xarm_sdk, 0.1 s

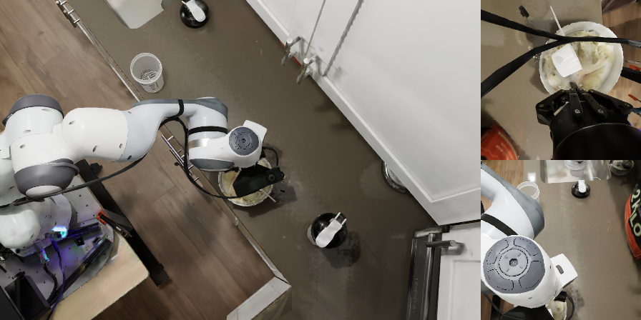R 565 -265 57, 2 0 -100, -96 26 -2, 3. Camera 382 -466 1548, 12 14 -98, 80 -61 1
arm.set_servo_cartesian([565.5, -264.8, 57.0, -178.8, 0.3, -105.3])
arm.set_gripper_position(30)

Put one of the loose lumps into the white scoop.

arm.set_servo_cartesian([566.4, -268.4, 63.7, -179.9, 0.3, -105.2])
arm.set_gripper_position(174)
